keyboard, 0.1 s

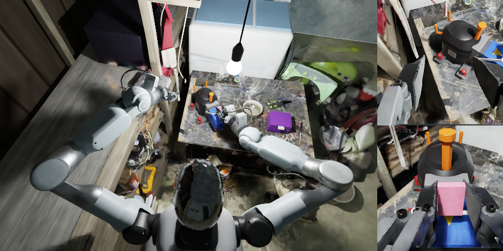R 162 984 720, -38 36 85, 91 1 41, 26. L -79 804 683, 38 64 67, 87 0 -49, 50. Camera 1188, -1 85 52, 100 1 0

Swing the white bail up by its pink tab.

R> a2 r2 w4 x5 L> x1
